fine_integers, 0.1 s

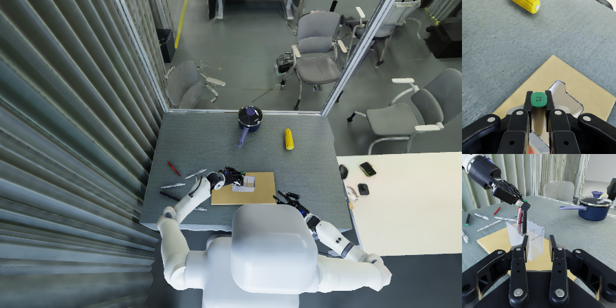R 339 -161 187, 70 69 -17, 70 -71 0, 33. L 458 16 169, 43 -65 -62, -76 -64 15, 15. Camera 2 47 1259, 47 3 -88, 3 -100 -2
33920,-16080,18746,-19314,-7928,-16221,3301,45778,1585,16933,22678,-9639,9876,1469

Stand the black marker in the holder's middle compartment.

33914,-16074,18737,-19314,-7928,-16200,3368,45735,1507,15615,22678,-9641,9827,0
